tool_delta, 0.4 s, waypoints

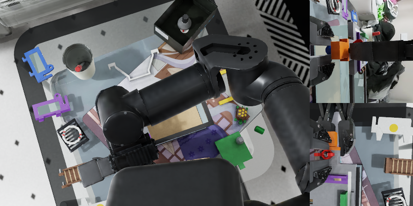R -44 1036 68, -1 100 1, -36 -1 93, 19. L -42 1097 59, -33 10 94, 94 1 33, 17. Camera 1174, 0 98 21, 100 0 0

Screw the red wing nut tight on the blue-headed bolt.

R500499501500500535481 L500500500500500500483
